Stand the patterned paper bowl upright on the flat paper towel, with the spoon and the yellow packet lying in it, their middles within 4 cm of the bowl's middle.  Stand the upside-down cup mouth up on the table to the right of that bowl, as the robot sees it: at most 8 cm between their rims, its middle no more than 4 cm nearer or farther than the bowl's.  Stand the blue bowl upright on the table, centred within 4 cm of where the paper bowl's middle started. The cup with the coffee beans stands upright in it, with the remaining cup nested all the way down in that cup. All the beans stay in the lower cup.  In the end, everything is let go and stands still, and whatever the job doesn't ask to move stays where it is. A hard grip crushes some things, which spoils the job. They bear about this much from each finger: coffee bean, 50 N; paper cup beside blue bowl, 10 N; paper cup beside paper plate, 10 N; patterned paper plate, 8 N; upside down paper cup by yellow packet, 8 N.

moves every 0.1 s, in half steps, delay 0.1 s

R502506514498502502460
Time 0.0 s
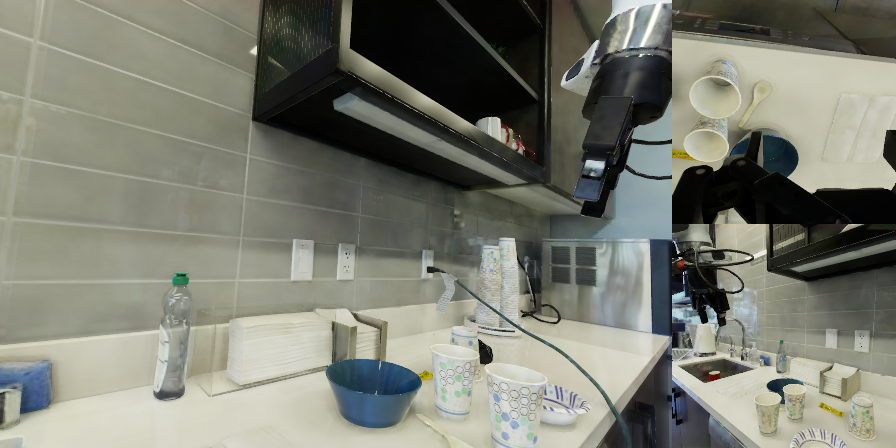C495 R570487345476597510435492424084e675443260

R505514530496504504460
R512532569491510511460
R518550607488514517469
R528566638484518522478
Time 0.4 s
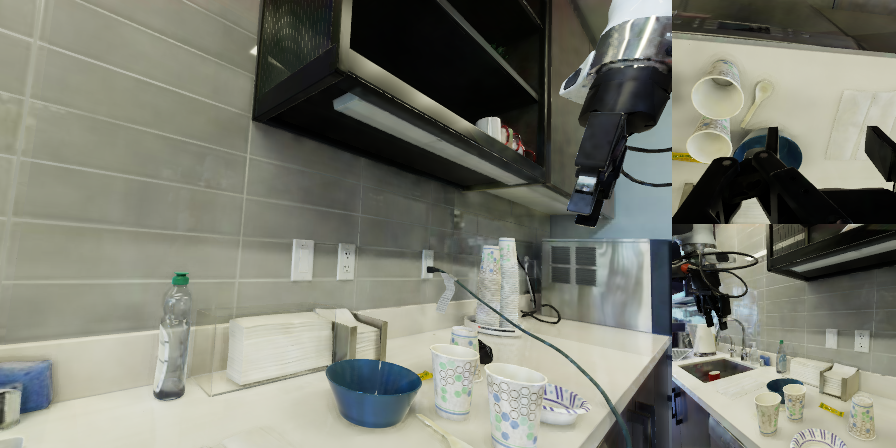C495 R571488348475596509434490425062e675442260

R532578655481518524488
R536582659479520527500
R536584659477522527500
R542588658477522529500
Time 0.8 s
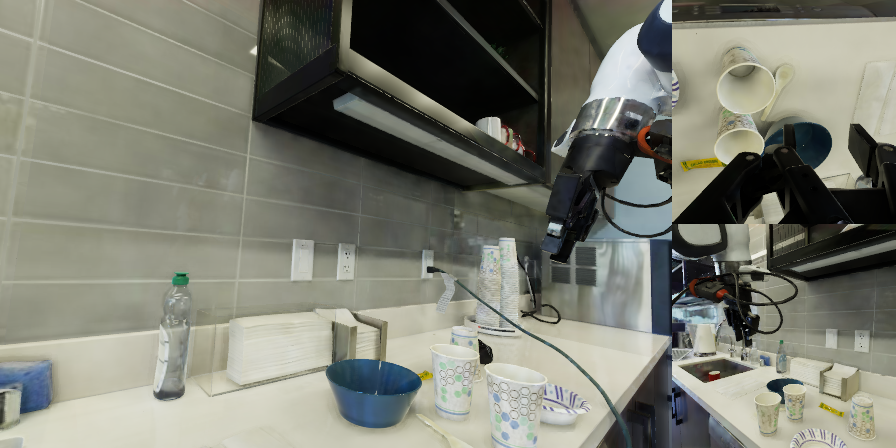C495 R576498368464593504429476434040e671437268

R546586658477524529500
R554586655479524529500
R559588652479524529500
R568594643477524529500
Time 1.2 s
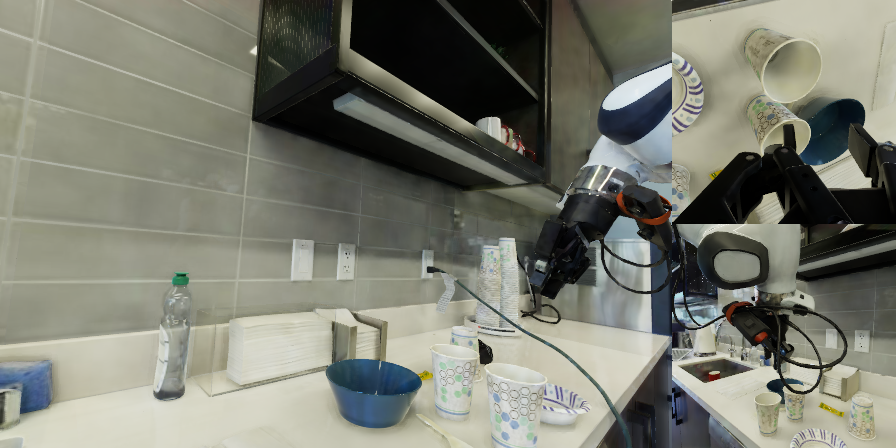C495 R586514391448586498427454450040e663430284

R578598636477526529500
R594604616477526527500
R607606597477524527500
R617604575477522525500
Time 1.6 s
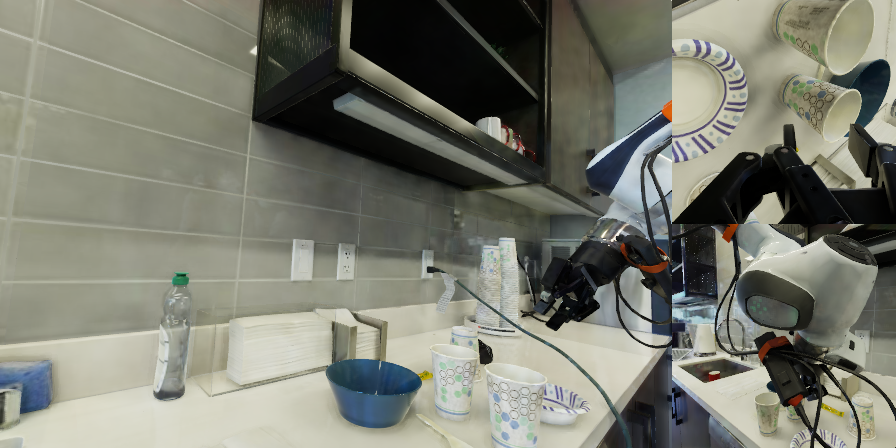C495 R599529407433574496430436468040e652428303

R622606563478522523500
R617610553480520520500
R612616548480518520500
R591618540480516520500
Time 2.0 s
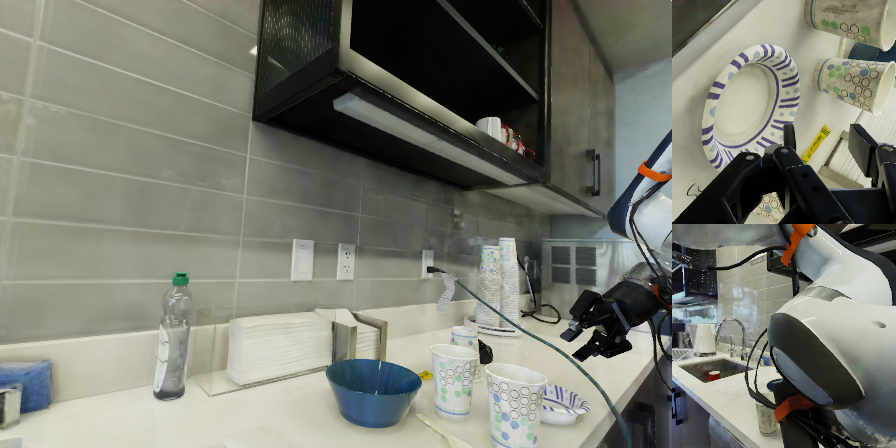C495 R616543414422562499438423486040e635432323

R572618536480514520500
R538596530484508516500
R511572525489504511500
R496536521495500507500
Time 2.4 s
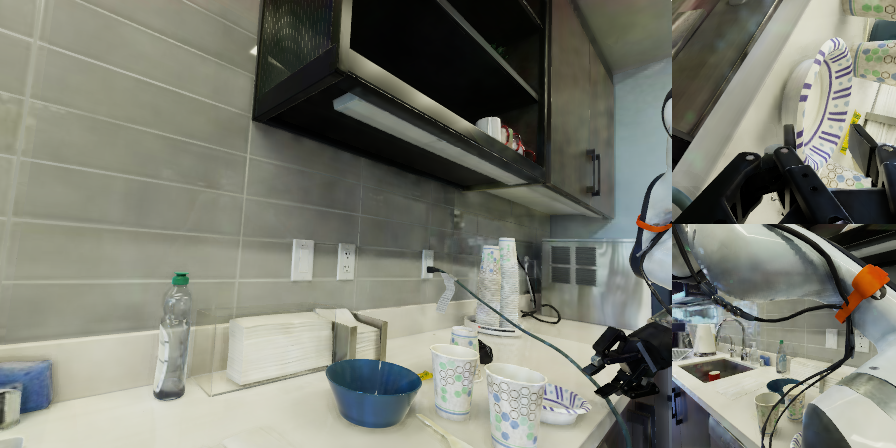C495 R627560416417555500445417499040e628444344

R490508519
R492490517
R498484516
R499484512
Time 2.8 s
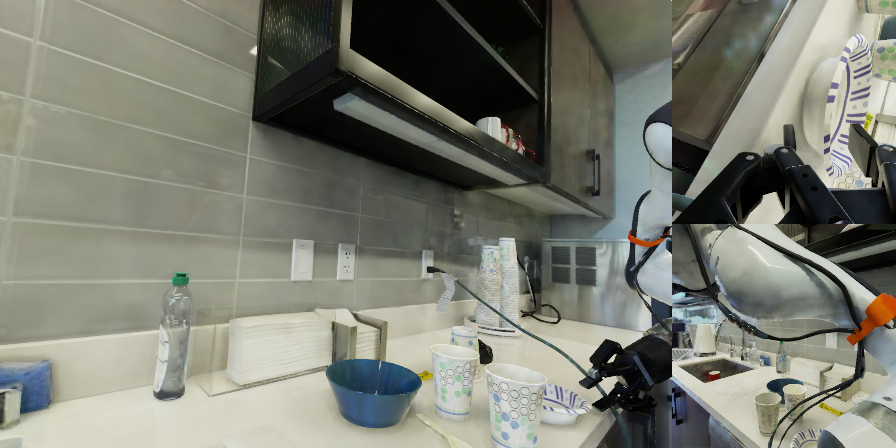C495 R627564417416555499445416500040e626448349

R499488510
R501490506
R499492506
R498492504
R499492506
R499492506
R498492504
R498492504
R498492504
R498492504
R498492504
R500494504
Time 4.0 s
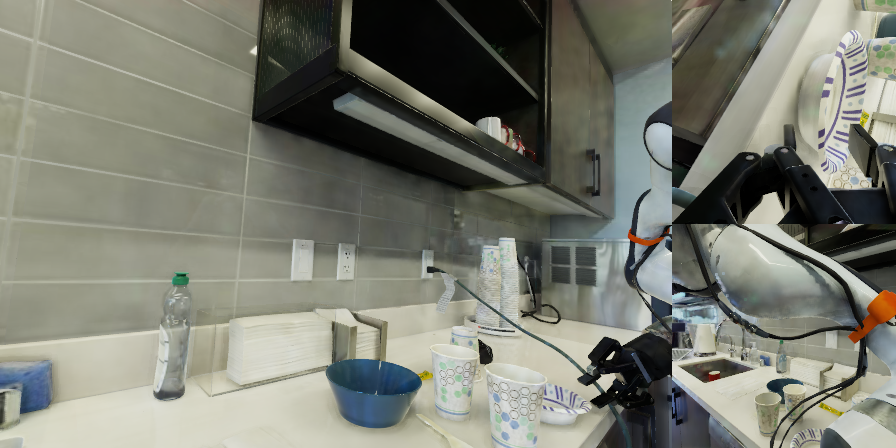C495 R627563418416554499446416500040e627448349

R500494504
R500496504
hold
hold
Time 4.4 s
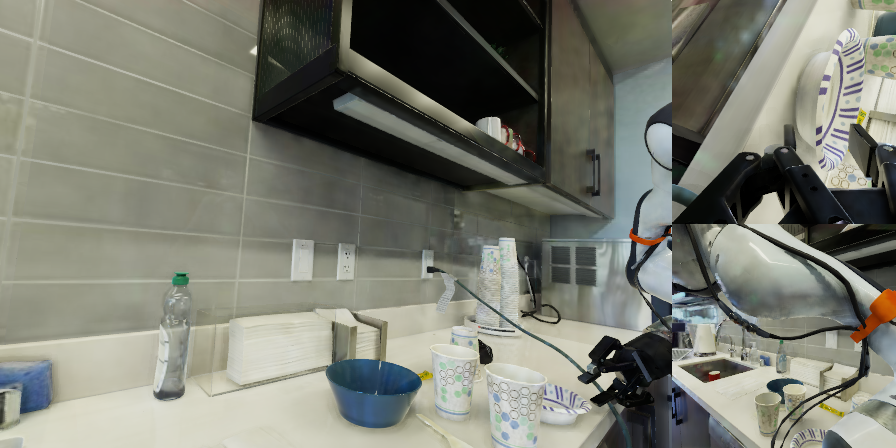C495 R627563419415553499447415500040e627448349

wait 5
R488508499
R478516498
R467524496
R463532494
R465538494
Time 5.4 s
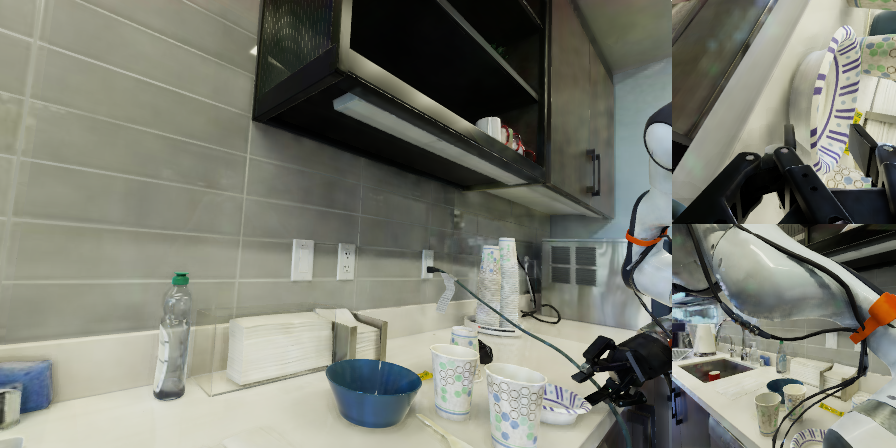C495 R623563419414551499449414499040e627449349

R467542494
R473540495499502494490
R479536494501502494490
R487530493501502492491
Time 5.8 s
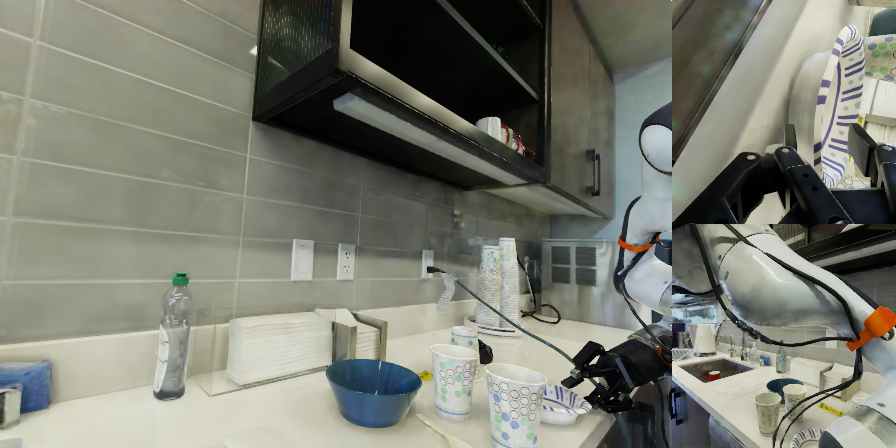C495 R619565419413550499450413500039e626450350

R495524492501502492500
R499520492501502492500
R499518494501502492500
R501518494501502492500
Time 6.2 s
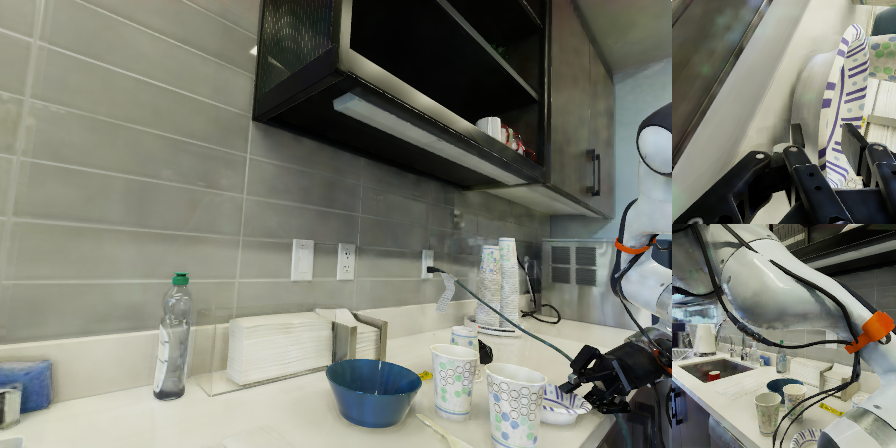C495 R617567419413550499450413500030e625450350

R499518494501502492500
R499518492501502492500
R499518492501502492500
R499518492501502494500
R499516492501502494500
R499516492501500494500
R499516492501500492500
R499516492501500492500
R499516492501500492500
R499516492501500492500
R499516492501500492500
R499514492501500494500
R499508494
R503504494
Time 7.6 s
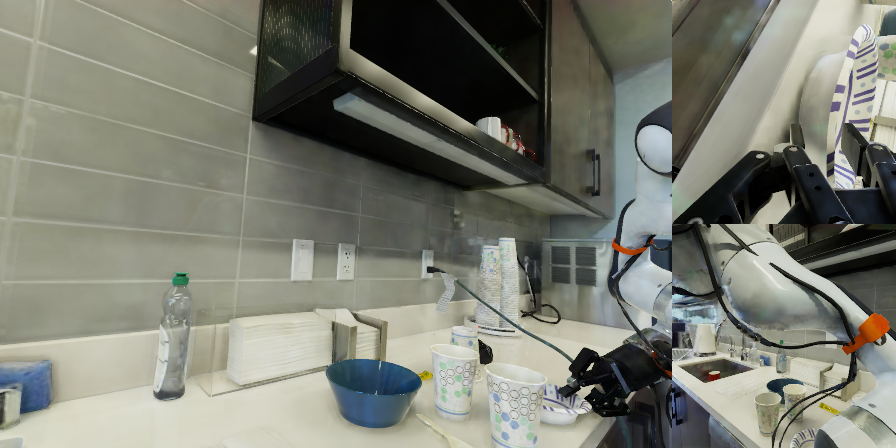C495 R617569419415552499448415500030e624450350

R504504496
R505510493502502498494
R505514493502502498494
R505514493502502498486
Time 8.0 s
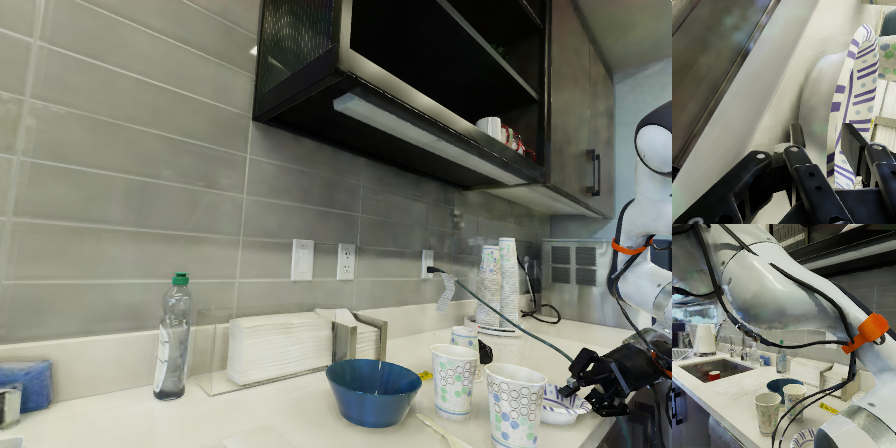C495 R617569419415553499447415501026e624450350

R502510496502500500491
R502508496502500500493
R502506498
R502506500
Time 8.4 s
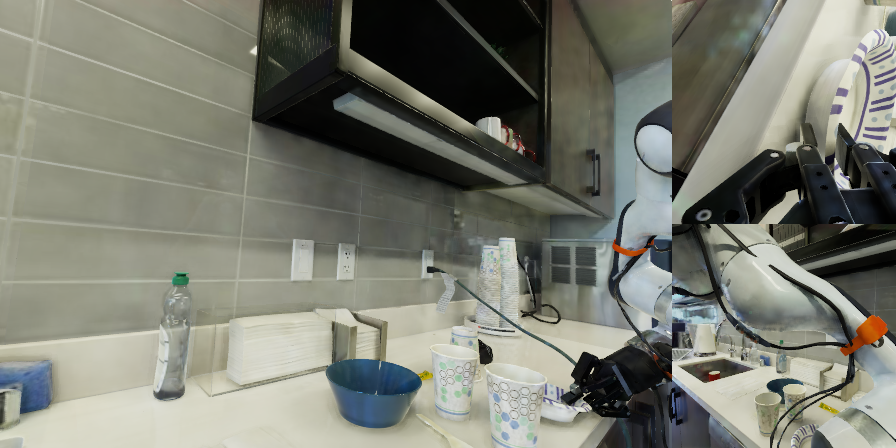C495 R617570418415553499447415501015e624450350

R502506500
R502506500
R502506500
R502506500
R502504502
R502490502
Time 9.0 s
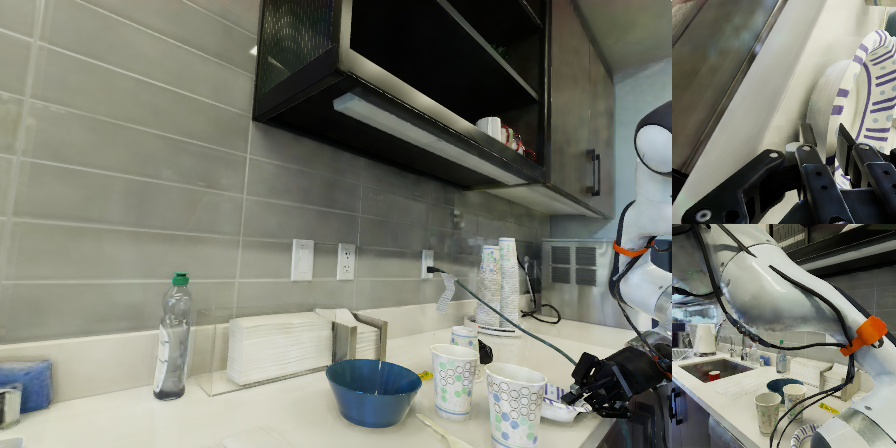C495 R617570418415553499447415501015e624450350

R502476502
R502452502
R502428502
R500418500
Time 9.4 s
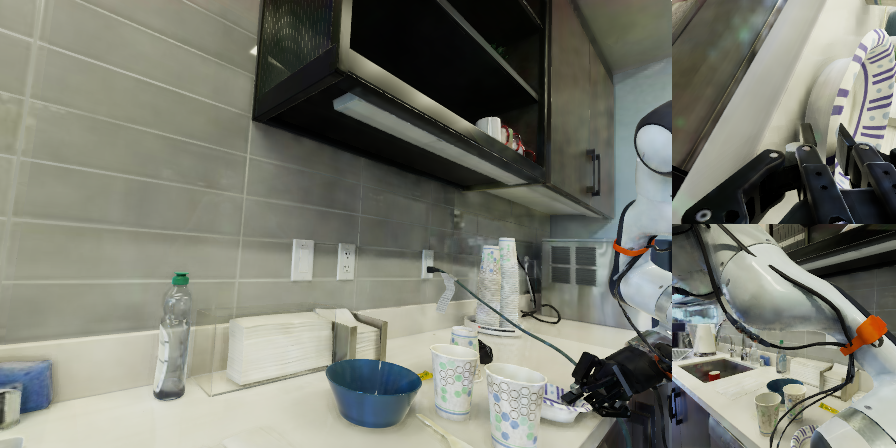C495 R617569419415553500447415500015e624449349

R499416494
R499436490
R501456488
R500474486
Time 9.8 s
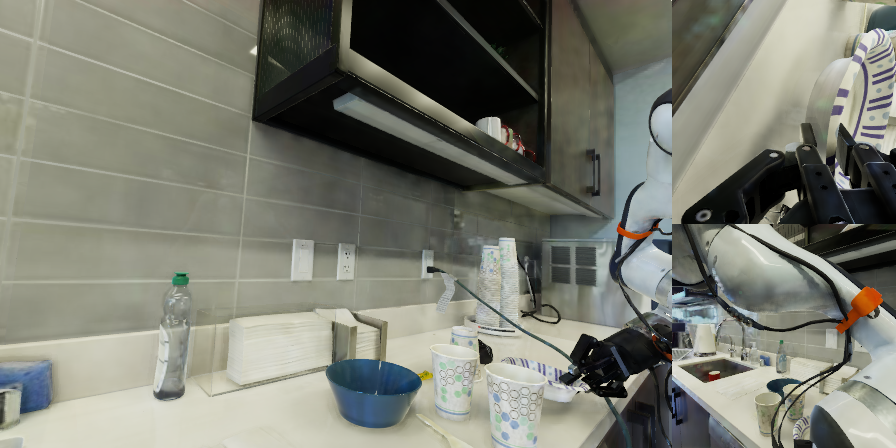C495 R617560420415553500447415498015e625445345

R500482486
R501486488
R501484490
R501484490
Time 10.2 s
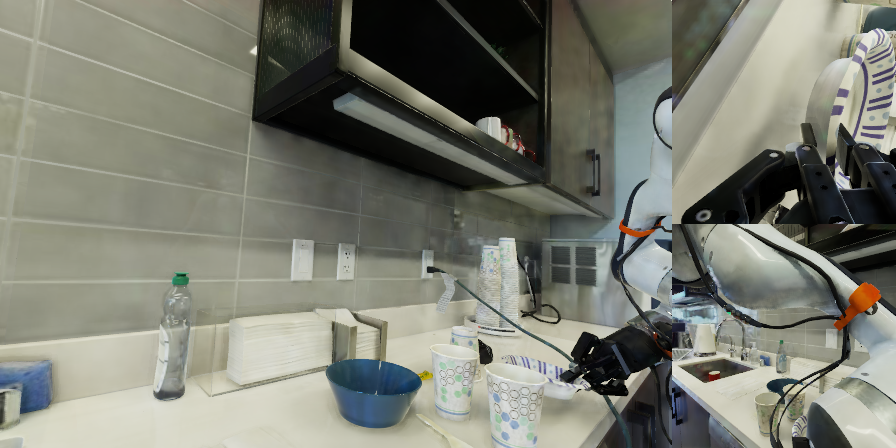C495 R617560419415552501448415498015e626444344

R501482492
R501482492
R501482492
R501482492
R501482492
R501484492
R501486494
R502492496
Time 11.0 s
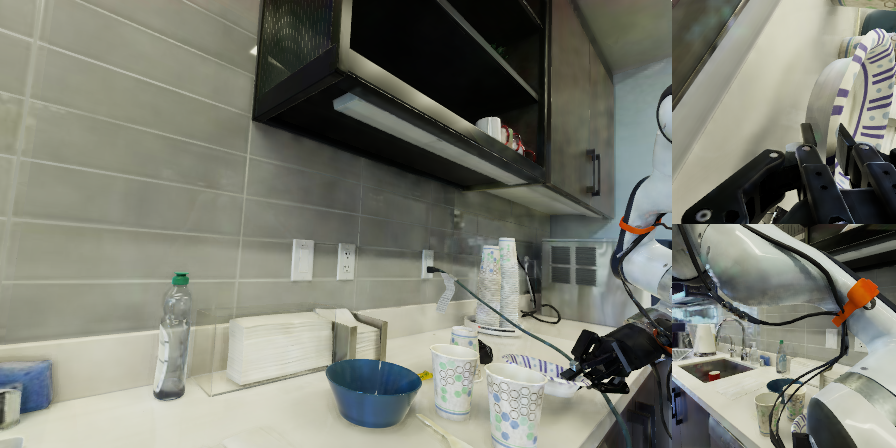C495 R617558419415553500447415500015e626444343

R500498496
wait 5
R494486503
R485470506
R453436515500496498500
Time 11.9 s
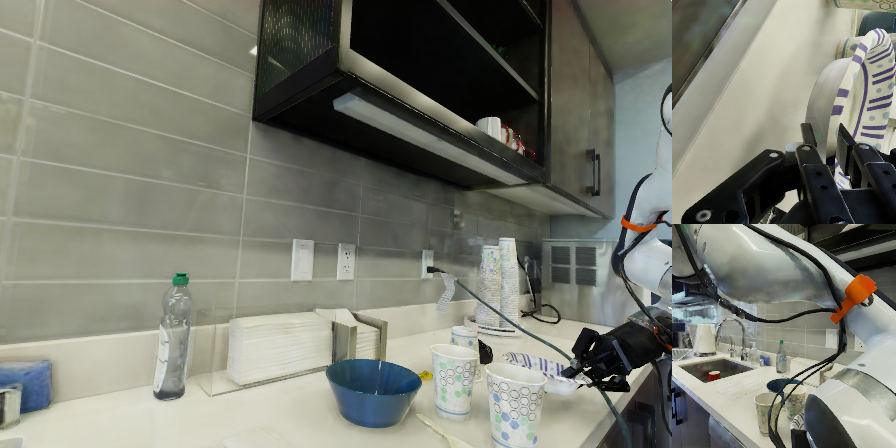C495 R617558418415553500447415500015e627443343

R422408525502494498500
R393384534502494496500
R376370540502492496500
R363372534502492496500
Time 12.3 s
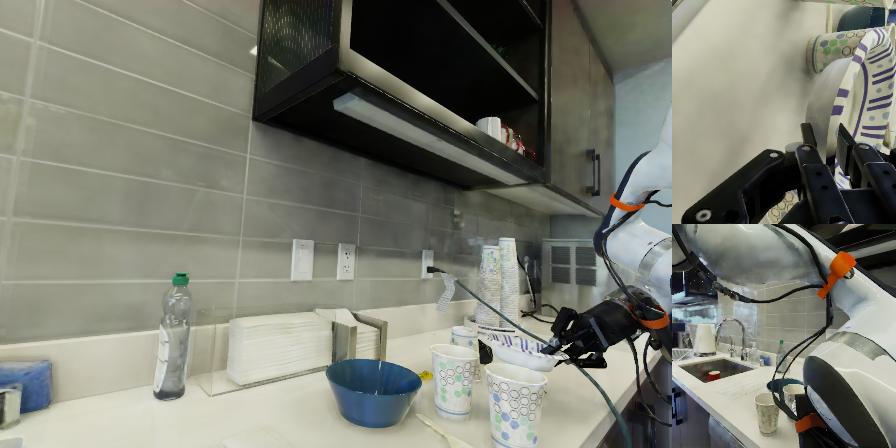C495 R606546422416554497446416499015e627438335

R358380526502490496500
R349408499502490496500
R340430476501490494500
R341466443501490494500
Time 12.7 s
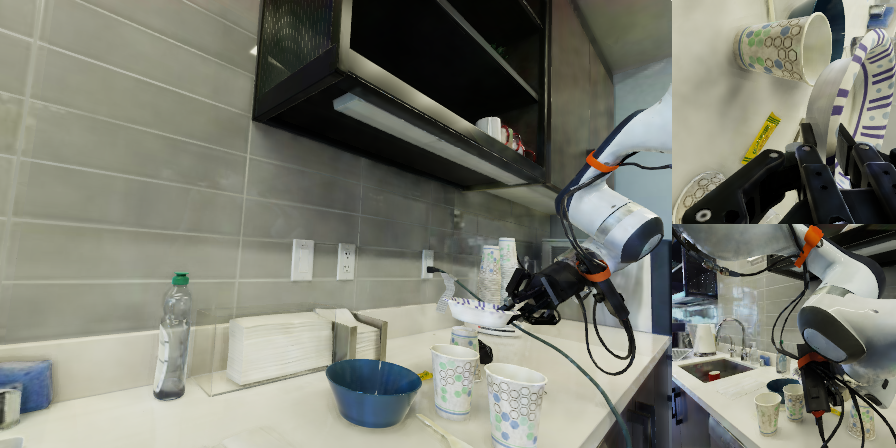C495 R584529424417556494445417496015e628432324

R344492417501490494500
R355518392500490496500
R365536376500490496500
R373544371500492498500
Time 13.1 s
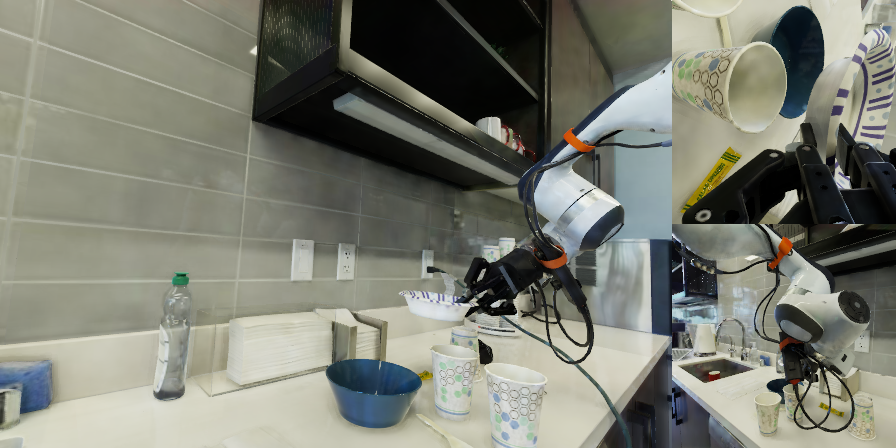C495 R562526416419558491442419493015e629430318

R375548373500494500500
R374550377500494500500
R372552380500494500500
R370554384500494500500
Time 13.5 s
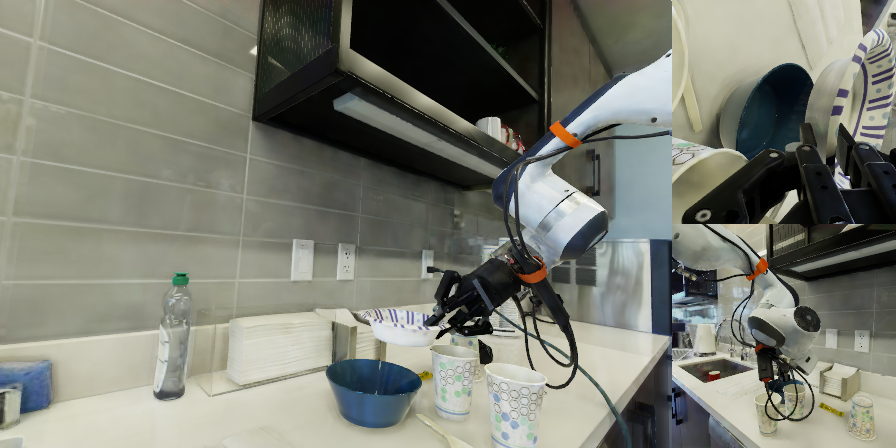C495 R539534394422561486440420490015e629428312

R369556388502492500500
R369562392504492498500
R368570398504492498500
R371580406504492496500
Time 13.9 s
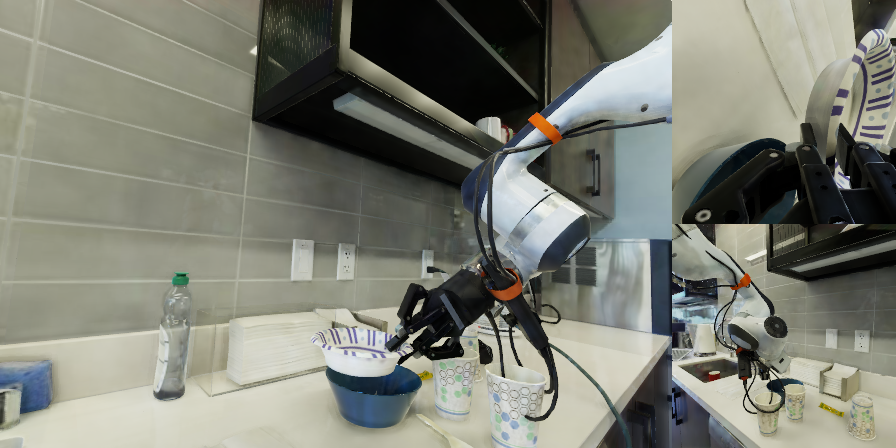C495 R520539375423561484440421488015e623428310

R371586412504492496500
R375590427504492498500
R378592439504492498500
R403596463504494498500
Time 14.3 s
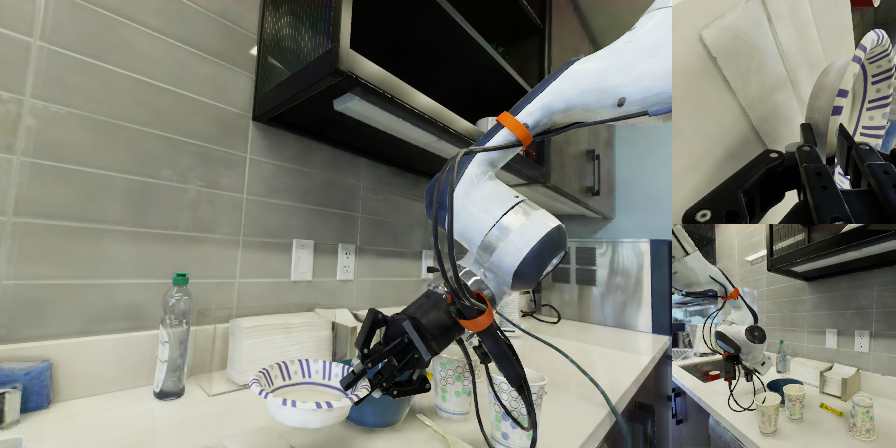C495 R503548359424563481439422486015e613431309

R425600480
R450590500
R467578512
R476556517
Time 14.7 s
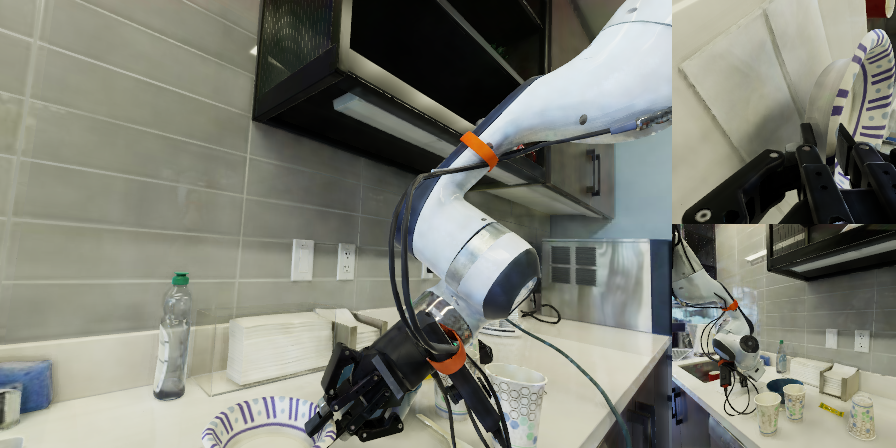C495 R495558353426564479438423485015e603435309

R477538515
R477526513
R479520512
R481520510
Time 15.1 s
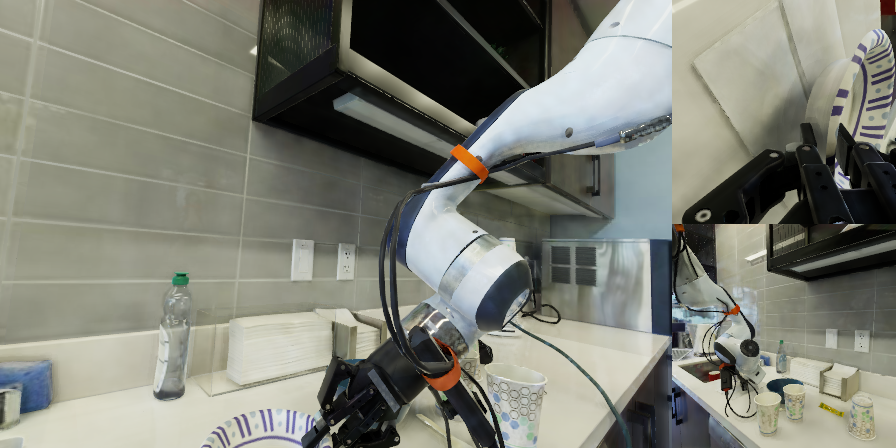C495 R494562353427565480437424484015e600437310

R483522510
R483522510
R483522510
R483522510
R483522510
R483522510
R485522508
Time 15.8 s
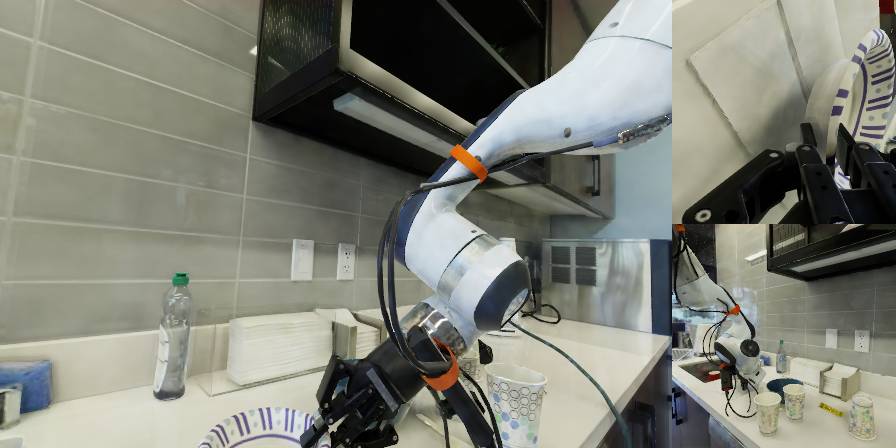C495 R494562354426564480438424484015e599437310

R489518505
R492510503
R494502501
R496496500
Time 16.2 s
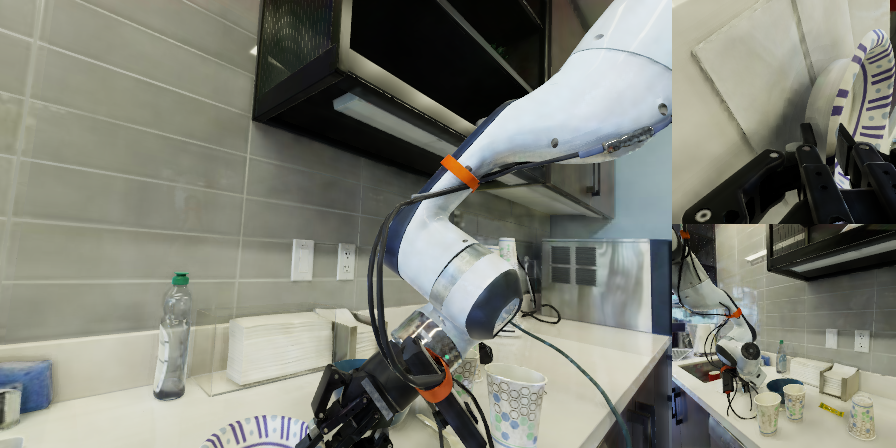C495 R492565355426565481437424483015e597439311

R498494498
R498496498
R500496496
R500496496
R500496496
R500496498
R500496498
hold
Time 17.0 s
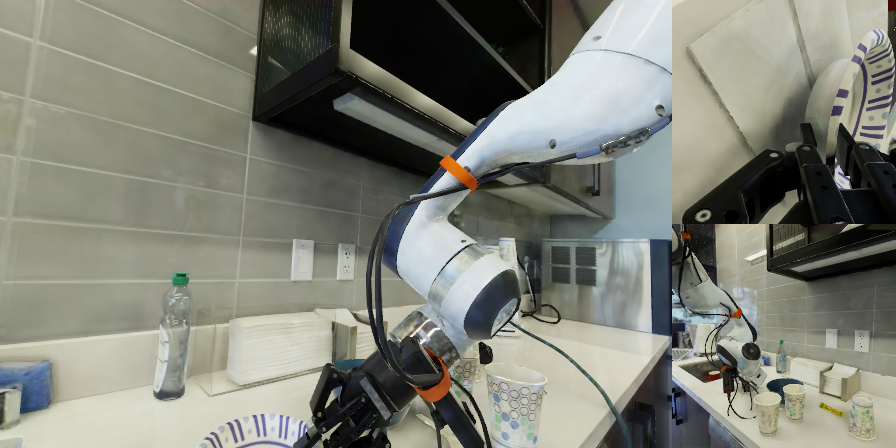C495 R492565355426564481438423483015e596439311

hold
hold
hold
hold
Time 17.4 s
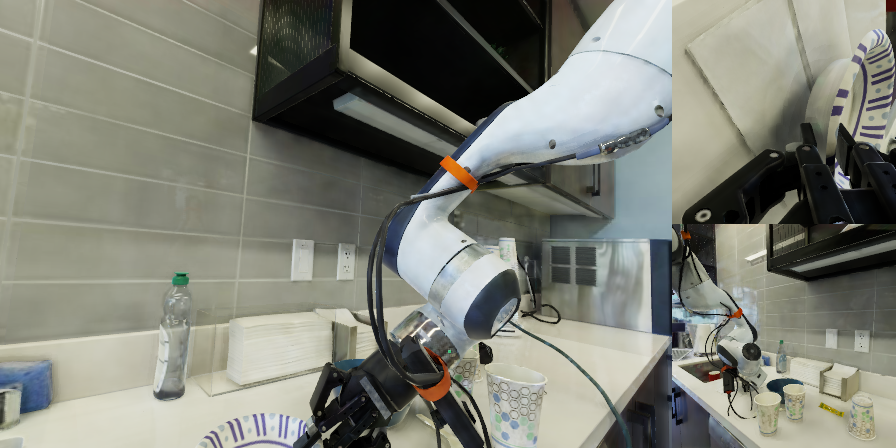C495 R492564355426564480438423483015e597439312

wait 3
R502506498
R502514498
R502518498
R502522500
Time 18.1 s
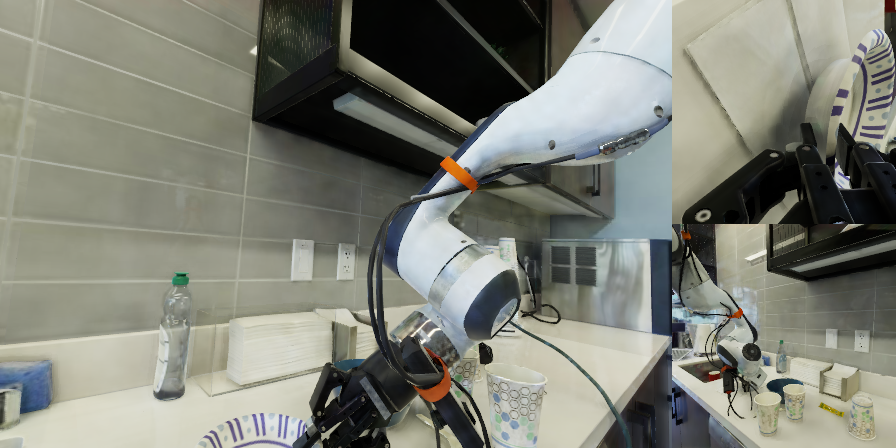C495 R492565355425563480439423483015e596439312

R502522500
R502520500
R500514502
R498510502
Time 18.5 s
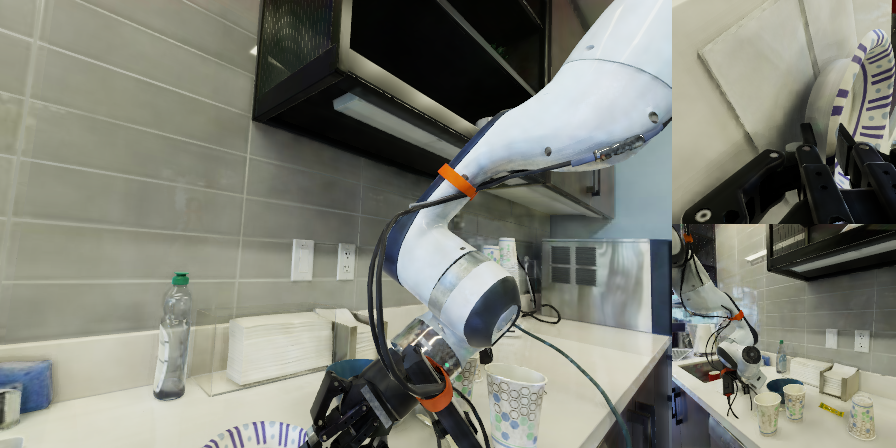C495 R492567354425564480439423483015e595440312

R498506502500500500510
R496504502500500500510
R496504502500500500508
R498504502
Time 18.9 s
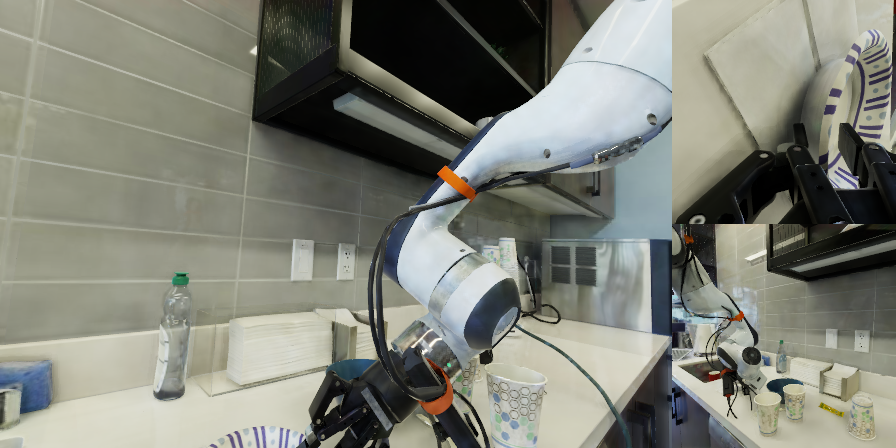C495 R492567354425563480439423483026e595440312

R509496505
R519488508
R536476512500500500507
R552462512500500500507
R574444512502494498506
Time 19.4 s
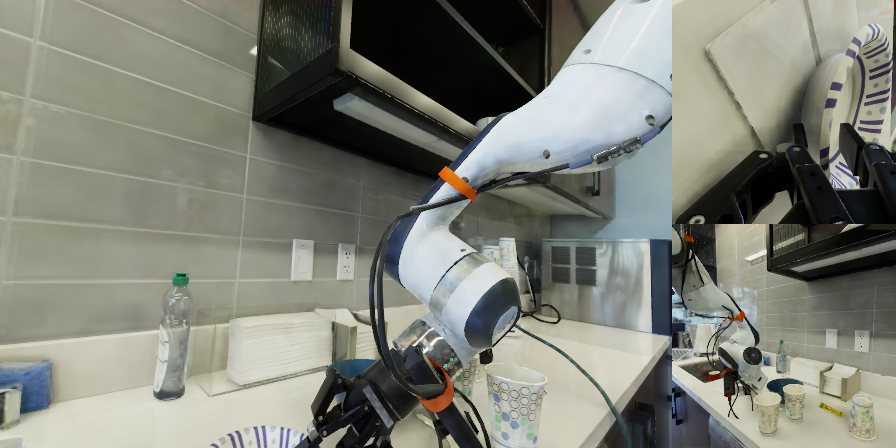C495 R493567356425563480439423484026e595440313

R592428512502490496500
R604408529503482490500
R608396544504476485500
R607388575508470481500
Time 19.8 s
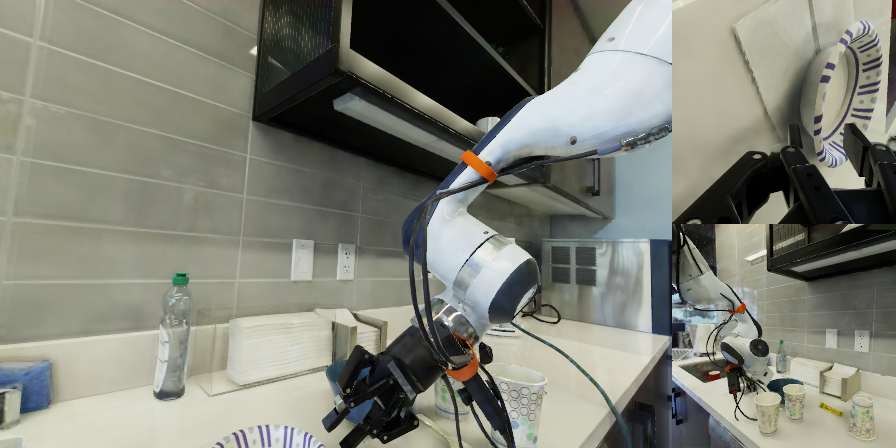C495 R501561360427565479438424478033e603436313

R604390599509466477500
R591414629511464475500
R575440653513462472500
R559476668515462472500
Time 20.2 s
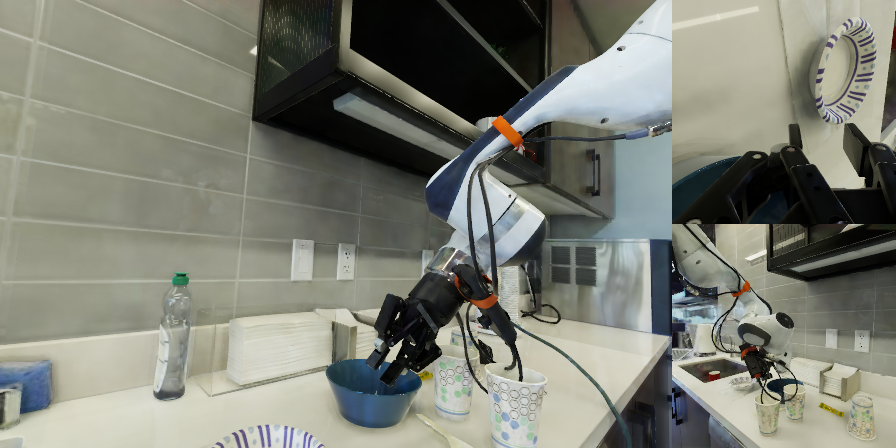C495 R518544377440574470438433459033e614432315

R548506680515462468500
R541536687516460466500
R539556689516458466500
R533570669517458468500
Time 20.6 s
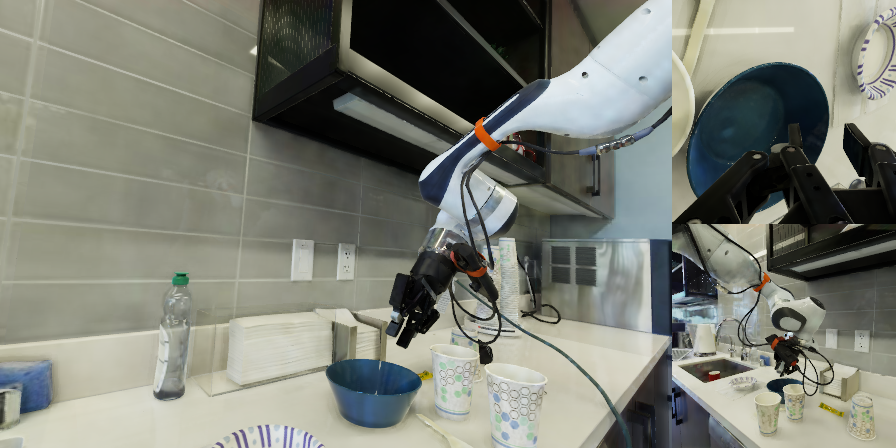C495 R527539398452581467440442445033e610436323

R527576650515460468500
R514570603513466472500
R501560566511472477500
R494538535508482483500
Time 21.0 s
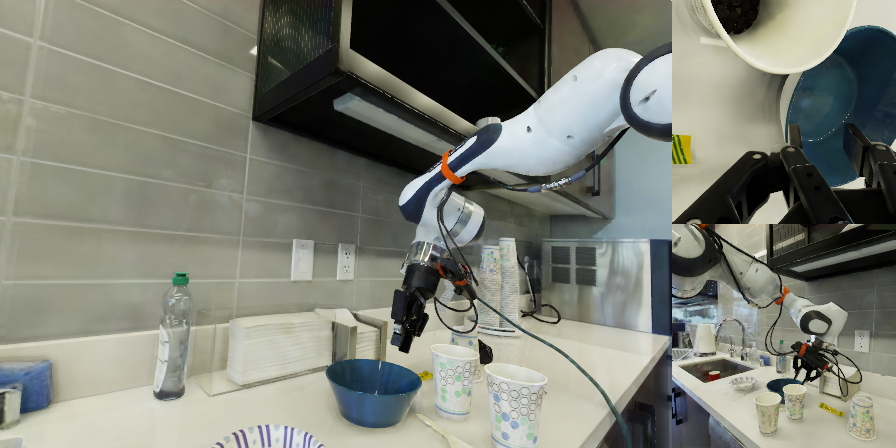C495 R533549420469589465446454430033e599451338

R492516519505488489500
R495502513503494492500
R499496510503496494500
R503496508503496494500
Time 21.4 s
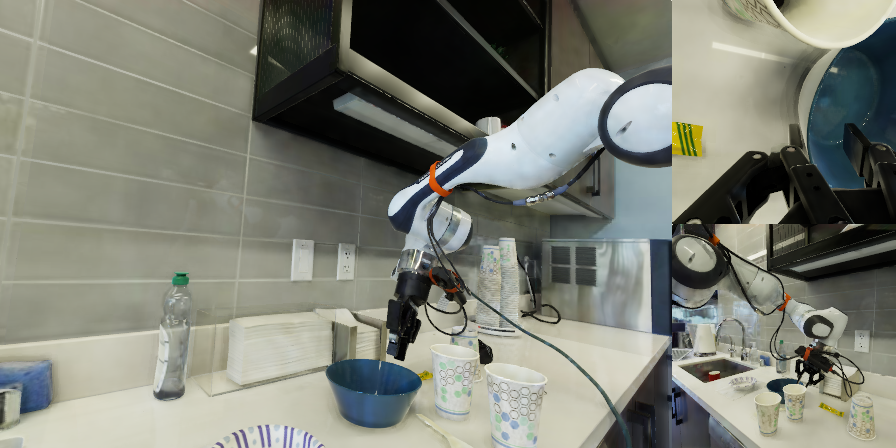C495 R532553422474590465448457426033e596456341

R505498508503498494500
R505498506503498494500
R505498506503498494500
R505498506503498494500
R505498506503498494500
R505498506503498494500
R502498504501498494500
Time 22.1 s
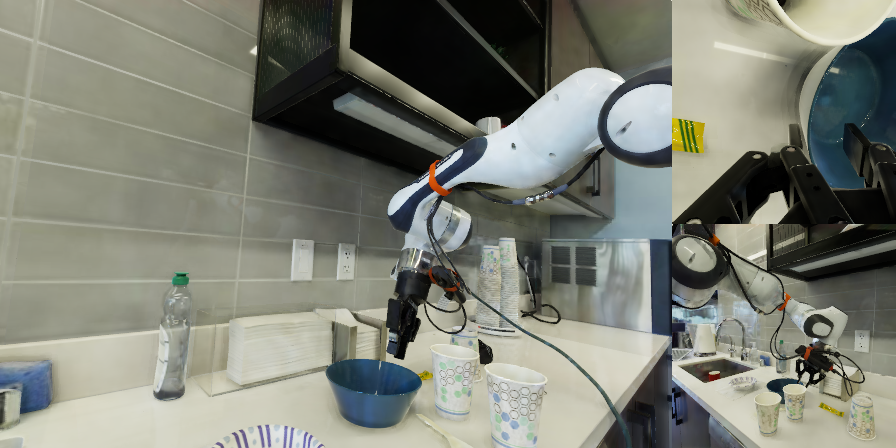C495 R532553423475590466448457426033e596456341

hold
hold
hold
R498504500
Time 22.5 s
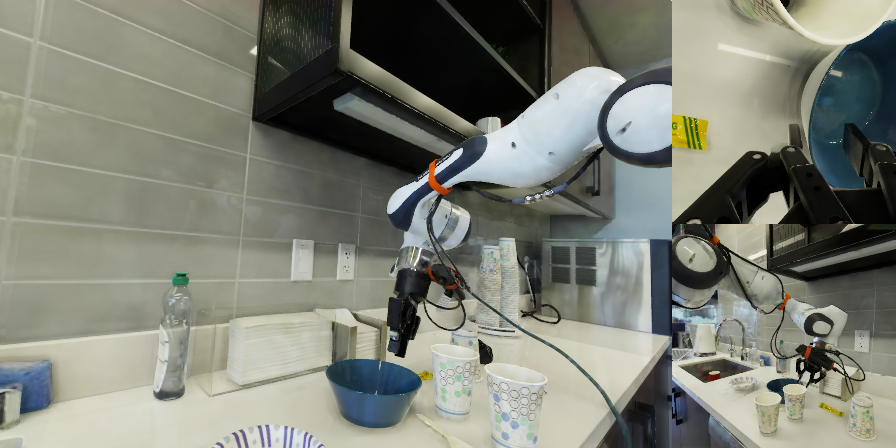C495 R532552423476591466449459425033e596456341

R498504500
hold
hold
hold
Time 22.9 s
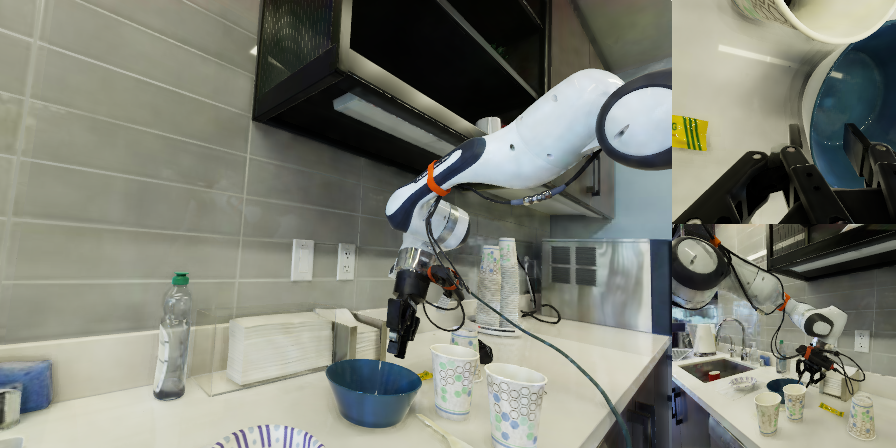C495 R532553423476591466449459425033e595457341

hold
hold
hold
hold
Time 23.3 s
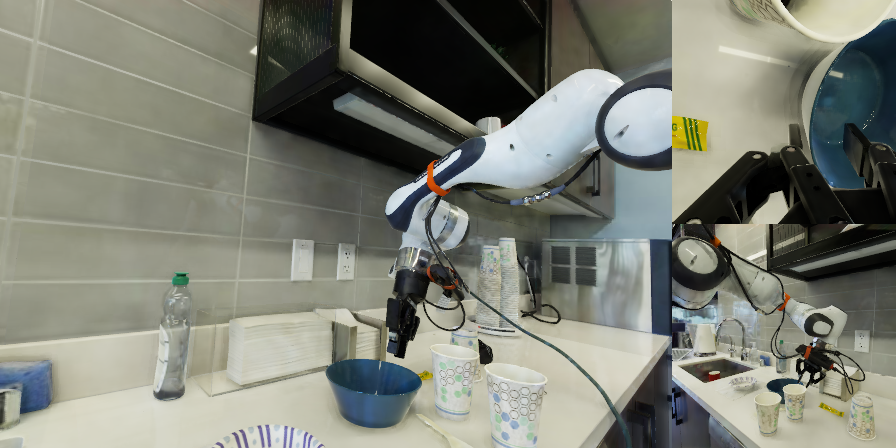C495 R532552423477591466448459425033e595457342

hold
R496514498
R492528497
R487542495
R485552494
R483550494
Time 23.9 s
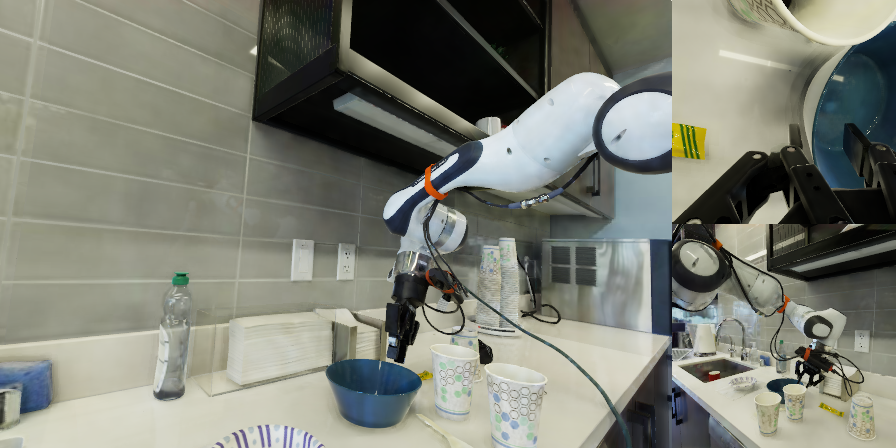C495 R532556422478591465448459425033e594458342

R481544494
R483528496505502506500
R486514498503502508500
R488506499503504508468
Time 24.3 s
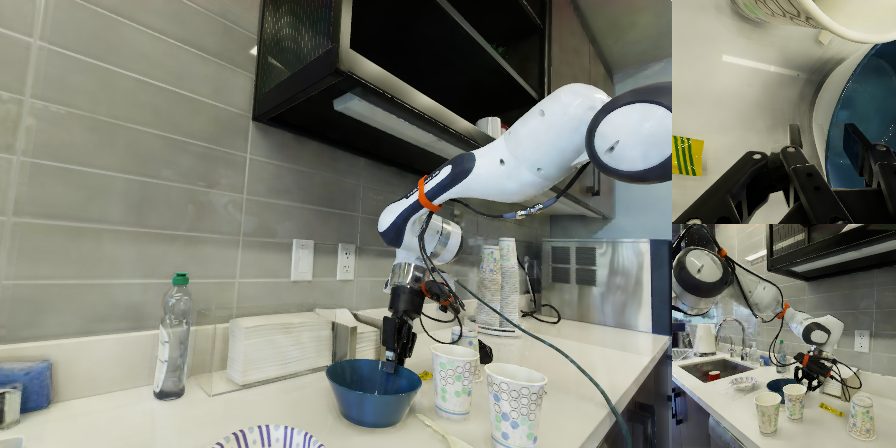C495 R531562421481592465447460425033e592460342

R490502499503504508468
R490502499503504508470
R490502499503504508480
R490502499503504508489
